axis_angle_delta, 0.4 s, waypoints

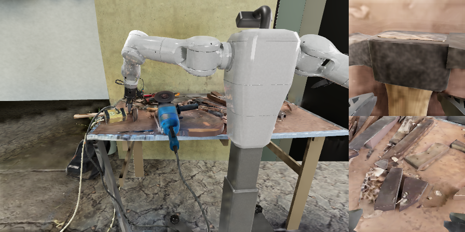R 262 -507 213, 71 41 -57, 49 -87 -1, 79. L 457 554 35, 11 14 -98, -99 -9 -12, 54. Camera -701 355 402, 94 -7 -33, -8 -100 0

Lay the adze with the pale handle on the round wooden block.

left position: 0.0 0.2 -1.0; rotation: 0.60 0.21 0.77 0.5; gripper: 1.4
